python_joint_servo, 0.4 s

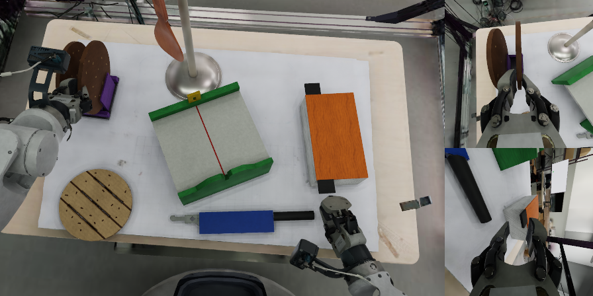R joints -126 -33 72 -128 -131 6 22, 352 -181 71, 88 36 -31, 38 -13 92, 34. L joints 73 -31 -63 -103 28 19 -41, 540 369 158, 77 -5 -64, -7 -100 -1, 10. Camera 192 37 906, 31 2 -95, 8 -100 0
right.servo_j([-2.204, -0.568, 1.251, -2.234, -2.285, 0.098, 0.380])
right.gripper.move(0.034)
left.servo_j([1.268, -0.533, -1.102, -1.793, 0.489, 0.327, -0.710])
left.gripper.move(0.010)

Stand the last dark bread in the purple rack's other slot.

right.gripper.move(0.035)
left.servo_j([1.277, -0.539, -1.096, -1.785, 0.494, 0.324, -0.697])
left.gripper.move(0.000)
